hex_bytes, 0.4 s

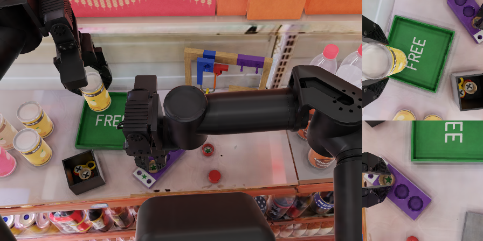R -100 818 336, 1 100 0, 100 -1 -2, 20. L -251 747 518, 2 100 -1, -97 2 -24, 60. Camera 852, -3 87 49, 100 4 0

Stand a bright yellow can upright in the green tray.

800800800800800800D047FB81E8017EA7F77FD907
